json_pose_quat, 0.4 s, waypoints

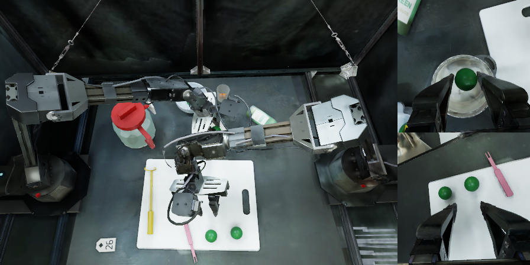R -118 -10 99, -61 -23 -76, 12 92 -37, 35. L 138 -46 81, -12 -44 -89, -96 27 -1, 35. Camera -223 11 811, 44 0 -90, -3 -100 -1
{"right": {"position": [-0.118, -0.010, 0.099], "rotation": [0.305, -0.117, -0.931, 0.162], "gripper": 0.035}, "left": {"position": [0.138, -0.046, 0.081], "rotation": [0.185, 0.587, -0.775, 0.143], "gripper": 0.035}}

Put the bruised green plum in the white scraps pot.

{"right": {"position": [-0.133, 0.027, 0.081], "rotation": [0.401, 0.015, -0.909, 0.115], "gripper": 0.034}, "left": {"position": [0.142, -0.048, 0.088], "rotation": [0.188, 0.590, -0.771, 0.148], "gripper": 0.031}}
